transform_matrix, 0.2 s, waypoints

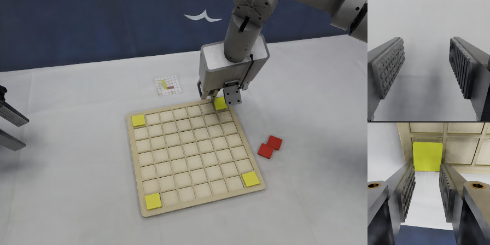R 595 -71 29, 38 -4 -92, -7 99 -8, 23. L 516 304 88, 0 -37 -93, -100 -5 2, 42. Camera 186 62 519, 58 -8 -81, -15 -99 -1
right matrix: -0.921 -0.069 0.384 0.595 -0.093 0.995 -0.045 -0.071 -0.379 -0.077 -0.922 0.029; gripper: 0.023
left matrix: 0.051 -0.999 -0.002 0.516 -0.928 -0.046 -0.370 0.304 0.369 0.021 -0.929 0.088; gripper: 0.042

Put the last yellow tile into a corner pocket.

right matrix: -0.921 -0.068 0.383 0.594 -0.086 0.996 -0.030 -0.070 -0.379 -0.061 -0.923 0.028; gripper: 0.013
left matrix: 0.048 -0.999 -0.001 0.516 -0.928 -0.045 -0.370 0.304 0.369 0.018 -0.929 0.088; gripper: 0.043
